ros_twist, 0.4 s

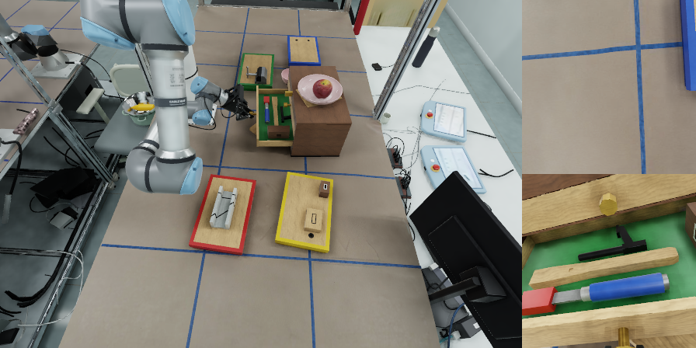R 324 -132 87, 69 23 -69, 7 -96 -25, 25. L 458 829 232, -5 10 -99, -7 -99 -10, 88. Camera 415 -1131 1006, -2 57 -82, 100 5 1

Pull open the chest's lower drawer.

right_twist: {linear: {x: -0.018, y: -0.001, z: 0.000}, angular: {x: 0.00, y: 0.00, z: 0.00}}
right_gripper: {position: 0.000}
left_twist: {linear: {x: 0.000, y: 0.000, z: 0.000}, angular: {x: 0.00, y: 0.00, z: 0.00}}
left_gripper: {position: 0.088}
